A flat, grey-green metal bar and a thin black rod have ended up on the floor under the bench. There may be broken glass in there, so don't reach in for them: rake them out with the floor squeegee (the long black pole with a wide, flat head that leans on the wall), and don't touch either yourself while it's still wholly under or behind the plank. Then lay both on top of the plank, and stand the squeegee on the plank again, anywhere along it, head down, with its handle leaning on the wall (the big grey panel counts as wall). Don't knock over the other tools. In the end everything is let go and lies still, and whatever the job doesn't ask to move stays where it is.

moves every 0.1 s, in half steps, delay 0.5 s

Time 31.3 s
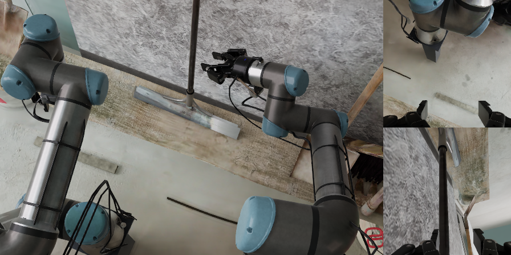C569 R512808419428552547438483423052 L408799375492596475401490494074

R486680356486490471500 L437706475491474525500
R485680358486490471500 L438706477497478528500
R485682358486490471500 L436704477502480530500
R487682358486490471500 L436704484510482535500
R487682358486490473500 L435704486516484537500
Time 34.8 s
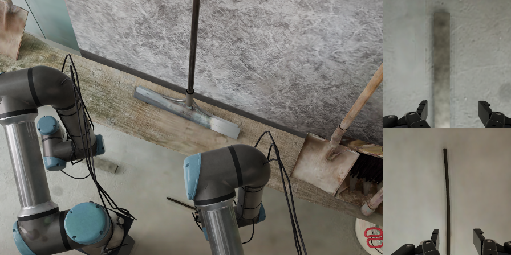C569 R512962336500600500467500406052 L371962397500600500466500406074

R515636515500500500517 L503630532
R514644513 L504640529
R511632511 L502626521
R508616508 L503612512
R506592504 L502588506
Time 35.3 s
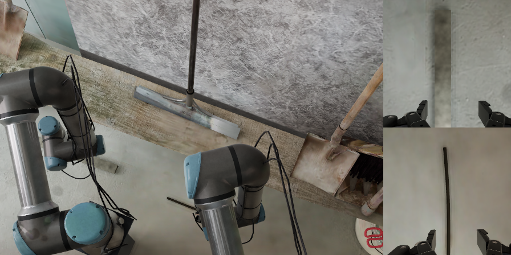C569 R513967336500600500467500406069 L371966398500600500466500406074

R503574503 L501570502
R503550501 L501548502
R501530502 L501530502
R501516502 L500516500
R501508502 L502508499
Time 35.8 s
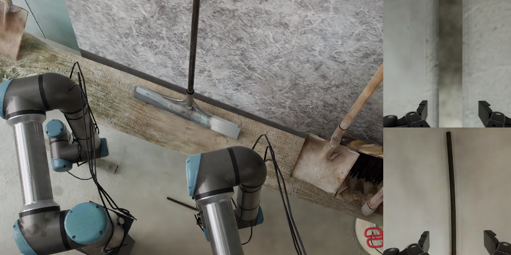C569 R515987338500600500467500406078 L371985402500600500466500406074

R501504502
hold
hold
hold
hold
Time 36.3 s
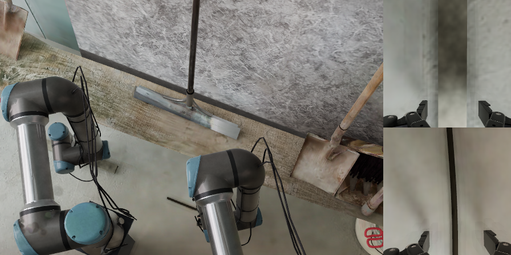C569 R515994338500600500467500406078 L371993402500600500466500406074

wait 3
R500500500500500500460 L500498500500500500460
R500500500500500500460 L499498503500500500460
R500500500500500500460 L499498503500500500460
hold
R500500500500500500460 L498500501500500500460
R500500500500500500460 L498500501500500500460
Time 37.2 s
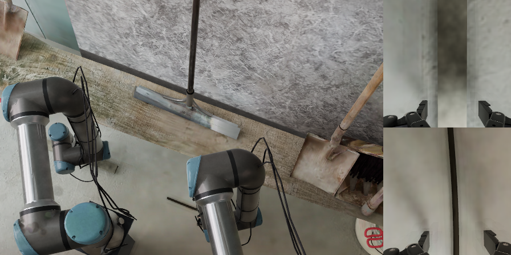C569 R515994338500600500467500406078 L371993402500600500466500406074

R500500500500500500461 L498500501500500500460
R500500500500500500462 L500500500500500500460
R500500500500500500468 L500500500500500500460
R500500500500500500480
R500500500500500500492
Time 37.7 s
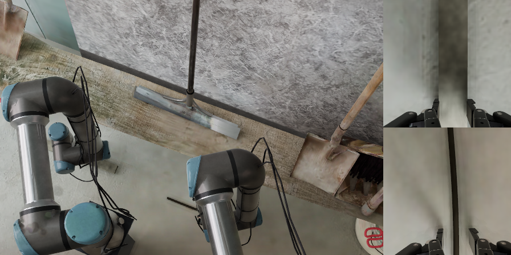C569 R515994338500600500467500406038 L371993402500600500466500406040

R500500500500500500492
R500500500500500500492
hold
hold
hold
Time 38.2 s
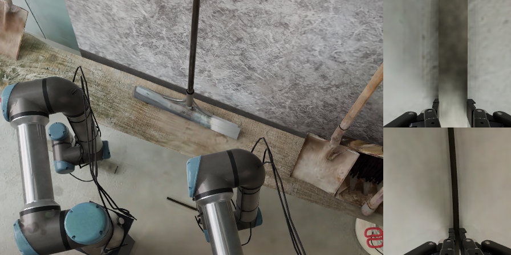C569 R515994338500600500467500406009 L371993402500600500466500406041

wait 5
R498480496 L498480494
R496458491 L496460491
R494420487 L493424483
R491388484 L488392477
R490352487500502500492 L486358467
R492324491 L483332461502502499490
R493302494500504500492 L483310460
R496286500 L485294459500504500490
R498278505 L490284467
R501272508 L498278475
R506270513 L505274487
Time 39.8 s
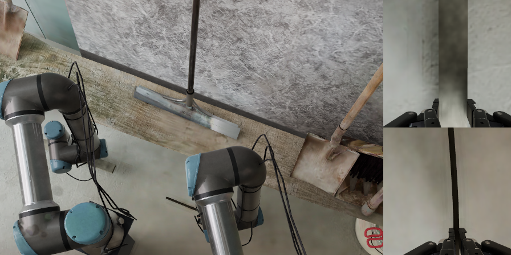C569 R514982336500600500467500406009 L370981399500600500466500406041

R509270516 L513274494
R514270522 L520274507
R517272530 L527276517
R523280549 L534284540
R531290567 L541292561
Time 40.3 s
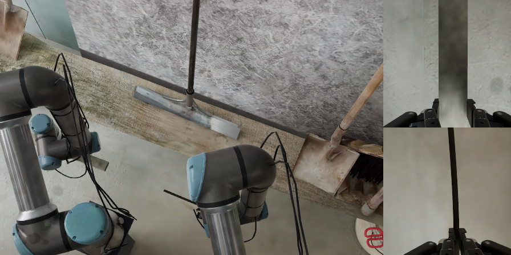C569 R514951337500600499465500406009 L368950395500600500465500406041

R541318596 L550320592
R550344622 L558344616
R558382647 L563380643
R566412663 L568408660
R562444661 L566440659
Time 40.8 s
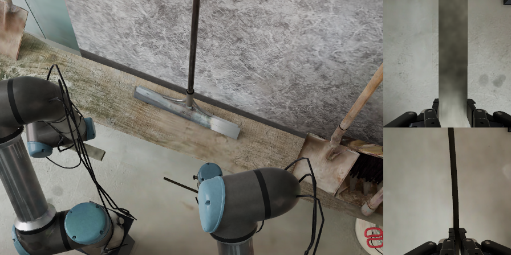C569 R516917342500600499465499406009 L371916397500600500464500407041

R558468651 L563462652
R548494623 L552488626
R540512598 L541508602
R527532569 L529530573
R520546546 L520546548
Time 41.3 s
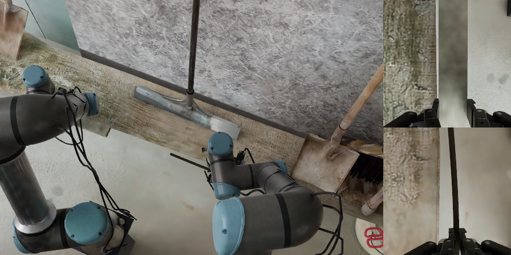C569 R523895360500600499465499406009 L379894415500600500464500407041

R512556528 L513556529
R507560517 L507560517
R504546509 L504546509
R502532506 L502532506
R502518504 L502518504
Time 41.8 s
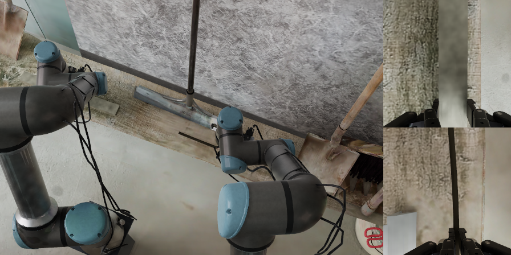C569 R530894378500600499465500406009 L386893433500600500464500407041

R501508502 L501510502
L501504502
hold
hold
hold
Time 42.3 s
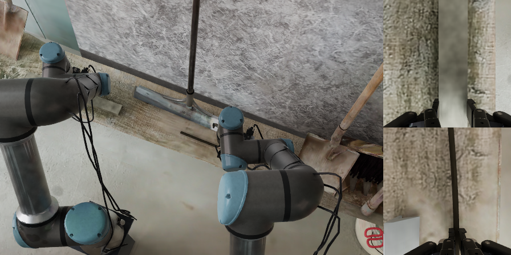C569 R531902380500600499465499406009 L387900436500600500464500407041

hold
hold
hold
hold
hold
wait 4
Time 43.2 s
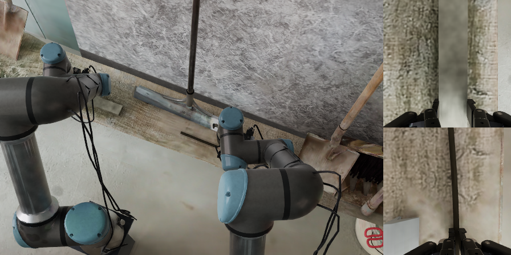C569 R531902381500600499465500406009 L388901436500600500464500407041

R500502500500502500537 L499502498500500500525
R500502500500502500537 L499502498500500500525
R500502500500502500537 L499502498500500500525
R500502500500502500537 L499502498500500500525
R499502498500500500529 L499502498500500500524
R499502498500500500515 L499502498500500500508
hold
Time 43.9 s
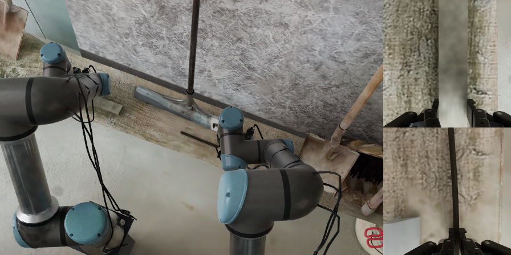C569 R531902381500600500465500406009 L388901436500600500464500407041

hold
hold
hold
hold
hold
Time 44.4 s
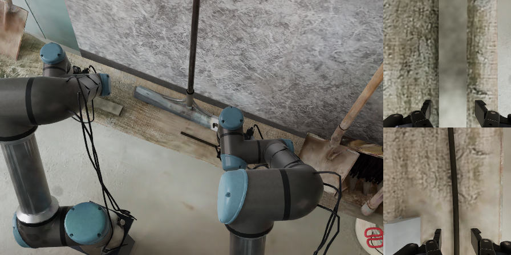C569 R531902381500600500464500407045 L388901436500600500464500407066

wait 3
R501480502 L501480502
R501460502 L501458502
R499418498 L499418498
R498380494 L498380494
R487350471 L487352471
R477332447 L479334446
R470336424 L470336424
R464346406 L464346406
R468374414 L468374414
R472398425 L472400425
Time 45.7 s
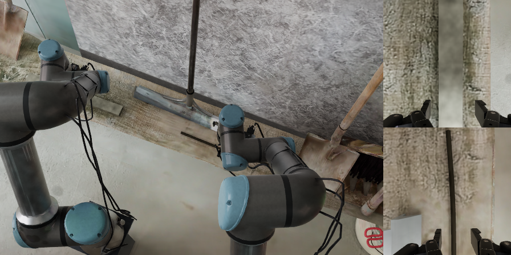C569 R531895380500600499465499406045 L387893435500600500464499407066

R482432449 L482432447
R488458468 L488458466
R495478483 L494476481
R497488493 L498488490
R498494496 L500494496
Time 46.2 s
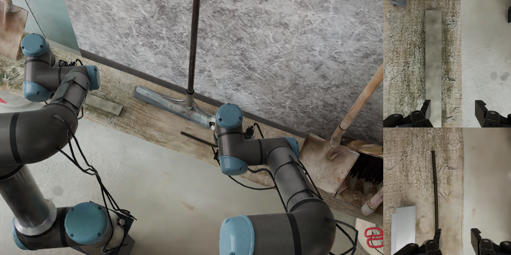C569 R527872370500600500465500406045 L383870425500600500464500407066

R499496498 L499496498
hold
hold
hold
hold
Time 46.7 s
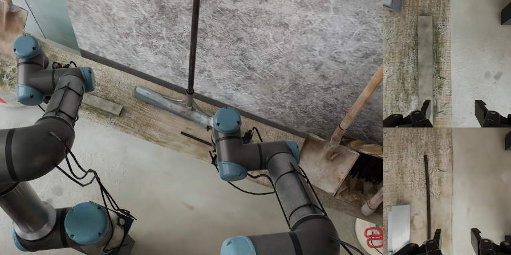C569 R525865365500600500465500406045 L381864420500600500464500407066

hold
hold
hold
hold
hold
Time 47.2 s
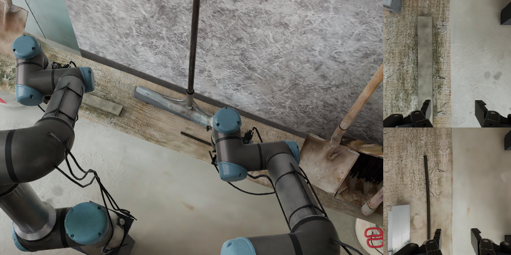C569 R525865364500600500464500407045 L381863419500600500464500407066

hold
hold
hold
hold
hold
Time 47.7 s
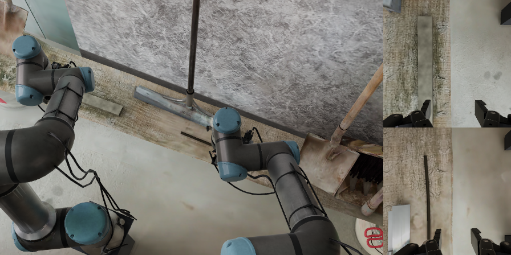C569 R525865364500600500464500407045 L381863419500600500464500407066

hold
hold
hold
hold
hold
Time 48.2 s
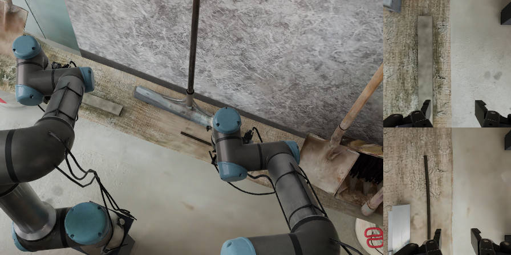C569 R525865364500600500464500407045 L381863419500600500464500407066

done
